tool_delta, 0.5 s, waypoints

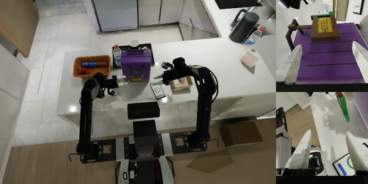R 93 881 534, -91 42 -2, 16 39 91, 59. L -111 927 571, 98 0 19, -1 100 2, 85. Camera 1065, -2 89 46, 100 2 0

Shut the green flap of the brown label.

R500500500500500500501 L500500495500500500502
